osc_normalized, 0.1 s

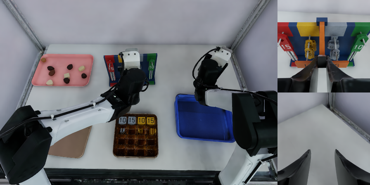R 518 -370 139, 80 -59 -11, -60 -80 0, 37. L 446 14 197, 98 5 -19, 6 -100 2, 12. Camera 27 -23 737, 49 1 -87, 1 -100 0

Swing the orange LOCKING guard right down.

[0.000, 0.000, 0.000, 0.000, 0.000, 0.000, 0.17, 0.001, 0.001, 0.003, 0.000, 0.000, 0.000, 0.80]
